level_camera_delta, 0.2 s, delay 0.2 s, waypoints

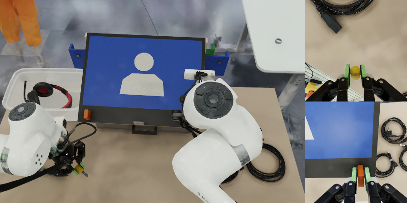R 121 700 432, 3 89 45, 100 0 -7, 14. L -259 914 363, 19 98 -5, 61 -8 79, 20. Camera 1009, 0 82 58, 100 0 0

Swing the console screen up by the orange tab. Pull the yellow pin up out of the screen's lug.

R499422486485500501486 L529560468491494499480
